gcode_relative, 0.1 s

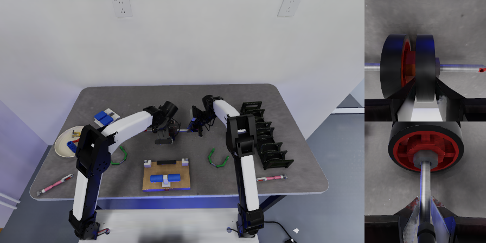R 454 -93 58, -4 67 -74, 100 2 -3, 14. L 431 32 100, 47 2 -88, -4 100 0, 24. Camera -126 -53 815, 64 -1 -76, -1 -100 0

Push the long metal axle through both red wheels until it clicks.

T1 G91 G1 X-0.1 Y3.2 Z0.5 A-0.1 B-0.2 C0.0 S0.0
T2 G91 G1 X0.0 Y0.0 Z0.0 A0.0 B0.0 C0.0 S0.0
